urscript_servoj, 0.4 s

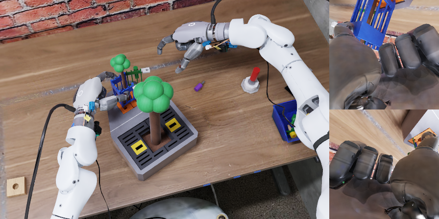R joints -3 -34 -42 -48 -14 44 37, 657 -130 171, -14 40 -91, -94 -34 0, 75, tips -69 -123 232, -67 -214 232, -26 -148 133, -5 -150 127, 11 -158 120. L joints 48 30 25 -111 22 23 -6, 612 53 166, 22 -63 -74, 95 33 0, 50, tips -79 139 218, -78 201 218, -34 149 119, -15 153 120, 4 157 115. Camera 37 86 1112, 44 -13 -89, -29 -96 0
servoj([-0.0589, -0.6007, -0.7331, -0.8306, -0.2489, 0.7636, 0.6402]) # right
rq_move(52) # right
set_thumb([-0.069, -0.123, 0.232]) # right
set_index([-0.067, -0.214, 0.232]) # right
set_middle([-0.026, -0.148, 0.133]) # right
set_ring([-0.005, -0.150, 0.127]) # right
set_little([0.011, -0.158, 0.120]) # right
servoj([0.8423, 0.5290, 0.4430, -1.9312, 0.3871, 0.3978, -0.1106]) # left
rq_move(119) # left
set_thumb([-0.079, 0.139, 0.218]) # left
set_index([-0.078, 0.201, 0.218]) # left
set_middle([-0.034, 0.149, 0.119]) # left
set_ring([-0.015, 0.153, 0.120]) # left
set_little([0.004, 0.157, 0.115]) # left

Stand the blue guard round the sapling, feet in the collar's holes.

rq_move(53) # right
servoj([0.8335, 0.5193, 0.4552, -1.9252, 0.3922, 0.4026, -0.1071]) # left
rq_move(243) # left
set_thumb([-0.079, 0.138, 0.218]) # left
